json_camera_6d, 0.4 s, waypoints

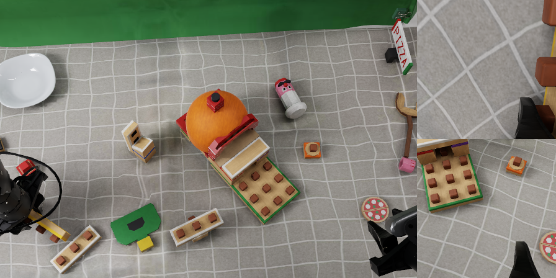R 280 132 765, -29 -32 90, 91 -38 16, 39. L -331 143 902, 0 40 92, 52 -78 34, 27. Camera 929, 0 -38 -92
{"right": {"position": [0.280, 0.132, 0.765], "rotation": [-0.290, -0.869, -0.401, 0.913, -0.377, 0.157], "gripper": 0.039}, "left": {"position": [-0.331, 0.143, 0.902], "rotation": [-0.853, -0.479, 0.208, 0.522, -0.783, 0.338], "gripper": 0.027}}

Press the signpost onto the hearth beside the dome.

{"right": {"position": [0.280, 0.132, 0.765], "rotation": [-0.291, -0.868, -0.402, 0.913, -0.378, 0.156], "gripper": 0.040}, "left": {"position": [-0.329, 0.137, 0.888], "rotation": [-0.919, -0.361, 0.159, 0.395, -0.844, 0.363], "gripper": 0.013}}
